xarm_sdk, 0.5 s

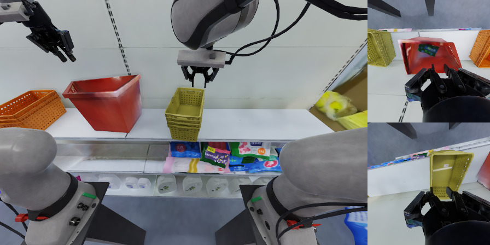R 370 -105 305, 24 -4 -97, 17 99 0, 48. L 400 425 402, 20 -5 -98, 1 100 -5, 36. Camera -131 -54 557, 72 2 -69, 2 -100 -1
right.set_servo_cartesian([369.9, -104.9, 305.1, -179.9, 14.1, 170.5])
right.set_gripper_position(465)
left.set_servo_cartesian([399.6, 425.1, 401.7, -177.1, 11.4, -179.8])
left.set_gripper_position(348)

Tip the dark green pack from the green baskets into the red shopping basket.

finish()
